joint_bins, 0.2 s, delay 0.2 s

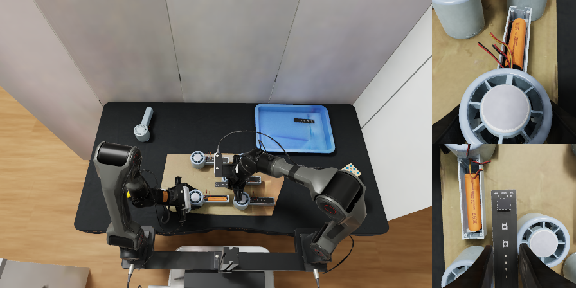R joints 49 101 -59 13 43 -50, 202 -17 96, -1 26 -96, 100 1 -1, 20. L joints -9 116 -10 64 -58 13, 162 110 30, 14 -79 -60, -99 -17 0, 59. Camera -110 30 1013, 46 1 -89, 2 -100 0

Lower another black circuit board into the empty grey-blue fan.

132 131 126 127 128 131 35 128 128 128 128 128 128 44
